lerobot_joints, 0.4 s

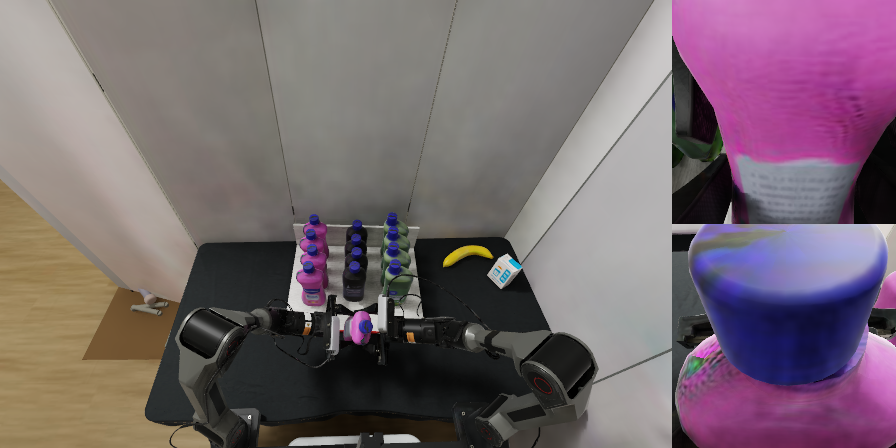R joints 33 88 -28 -63 -44 14, 210 -8 167, 22 89 -39, 95 -10 29, 73. L joints -27 103 -36 73 -54 -10, 226 -3 128, 7 -90 -42, -96 6 -27, 65. Camera -115 41 975, 65 0 -76, -2 -100 -2
{"right_j1.pos": 32.8, "right_j2.pos": 87.5, "right_j3.pos": -27.9, "right_j4.pos": -62.6, "right_j5.pos": -43.7, "right_j6.pos": 13.8, "right_grip.pos": 73, "left_j1.pos": -27.5, "left_j2.pos": 103.3, "left_j3.pos": -35.6, "left_j4.pos": 73.4, "left_j5.pos": -53.9, "left_j6.pos": -10.0, "left_grip.pos": 66}

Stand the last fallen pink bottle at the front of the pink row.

{"right_j1.pos": 32.6, "right_j2.pos": 87.6, "right_j3.pos": -27.8, "right_j4.pos": -62.8, "right_j5.pos": -44.1, "right_j6.pos": 13.9, "right_grip.pos": 32, "left_j1.pos": -27.4, "left_j2.pos": 103.3, "left_j3.pos": -35.7, "left_j4.pos": 73.9, "left_j5.pos": -53.8, "left_j6.pos": -10.8, "left_grip.pos": 100}
